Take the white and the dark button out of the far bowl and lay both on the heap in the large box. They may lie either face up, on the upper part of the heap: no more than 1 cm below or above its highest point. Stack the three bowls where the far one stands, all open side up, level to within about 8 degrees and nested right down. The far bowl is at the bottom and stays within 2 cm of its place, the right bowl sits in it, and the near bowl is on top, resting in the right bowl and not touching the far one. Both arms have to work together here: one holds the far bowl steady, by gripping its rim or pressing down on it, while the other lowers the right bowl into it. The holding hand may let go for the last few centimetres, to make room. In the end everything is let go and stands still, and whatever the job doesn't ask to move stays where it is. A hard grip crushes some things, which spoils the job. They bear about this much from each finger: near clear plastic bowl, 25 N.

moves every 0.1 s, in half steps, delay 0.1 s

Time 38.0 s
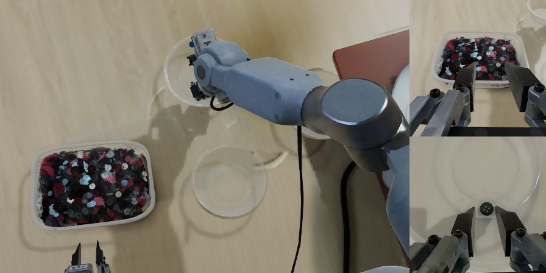C574 R503857371492598516594502534022e561725312 L449801282489557581599500514031e465722138

R503504497501500498489
R501504496500500500490
R500504494500500500492
R502504494498500499493
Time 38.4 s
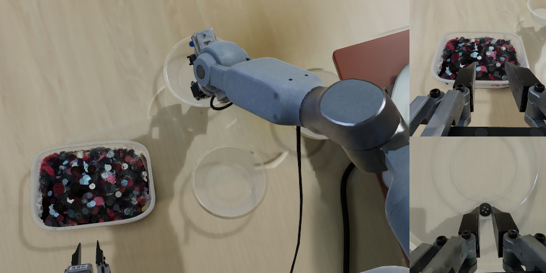C574 R503857371492598516594502533014e561726312 L449801282489557581599500514031e465722138

R501504496498500499495
R501502496500500500495
R501502496500500500504
R501502496
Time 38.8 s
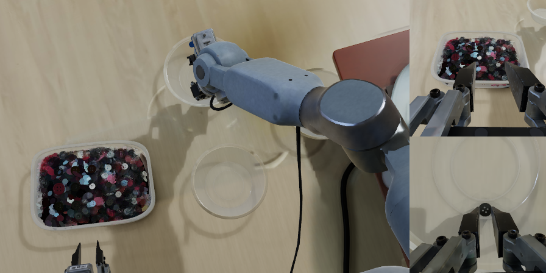C574 R503858371492598517594502533014e561726311 L449801282489557581599500514031e465722138

R501502496
R501502496
R501502496
R501502496
R501502496
R501502496
R501502496
R501502496
R501502496
R501502496
R501502496
R501496498
R500490500
R494458500
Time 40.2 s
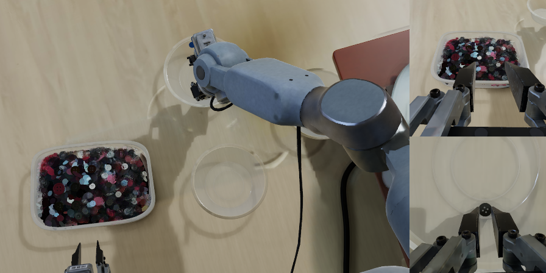C574 R503857370492598516594502534014e562725312 L449801282489557581599500514031e465722138

R489426503
R476398509
R468392502
R474430502
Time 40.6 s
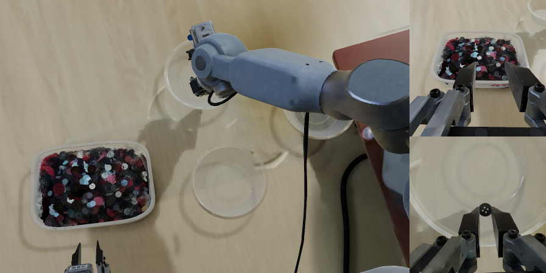C574 R503844369494599515594501533014e570719317 L449801282489557581599500514031e465722138

R484470505
R498494506
R501494511
R501494511
